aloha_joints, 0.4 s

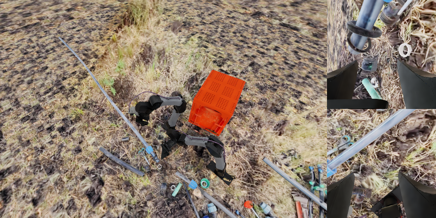R joints -22 75 99 -80 10 14, 230 -389 304, 44 -38 -81, -64 -77 1, 68. L joints -73 113 77 -7 -51 26, 267 -130 125, 88 -22 -42, -48 -38 -79, 60. Camera 557 176 1324, -42 -42 -81, -71 70 0
[-1.282, 1.967, 1.344, -0.114, -0.896, 0.447, 0.69, -0.393, 1.312, 1.723, -1.391, 0.181, 0.238, 0.78]

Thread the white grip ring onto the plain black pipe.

[-1.285, 1.937, 1.194, 0.105, -0.943, 0.157, 0.70, -0.393, 1.312, 1.723, -1.391, 0.181, 0.238, 0.79]
